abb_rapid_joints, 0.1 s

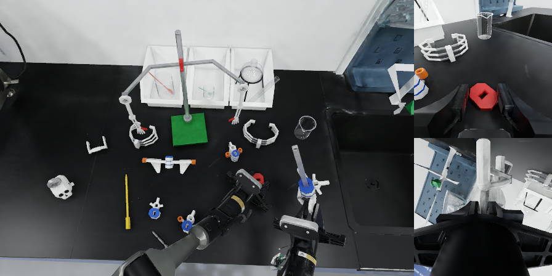R joints 33 89 -25 67 -63 -53, 346 -274 150, 90 -38 -20, 28 86 -42, 8. L joints -48 145 -99 -18 -18 13, 464 -167 18, 71 -60 -38, -65 -76 -2, 40. Camera 170 -13 839, 47 2 -88, 4 -100 0
T_ROB_R: MoveAbsJ [33.1,89.3,-25.1,67.2,-62.8,-53.4], vmax, fine, tool0;
T_ROB_R: g_MoveTo 8.0;
T_ROB_L: MoveAbsJ [-47.7,144.7,-98.6,-17.6,-18.5,12.6], vmax, fine, tool0;
T_ROB_L: g_MoveTo 39.7;

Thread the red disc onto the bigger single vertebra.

T_ROB_R: g_MoveTo 0.0;
T_ROB_L: MoveAbsJ [-47.2,135.6,-95.6,-17.4,-14.6,12.5], vmax, fine, tool0;
T_ROB_L: g_MoveTo 0.0;
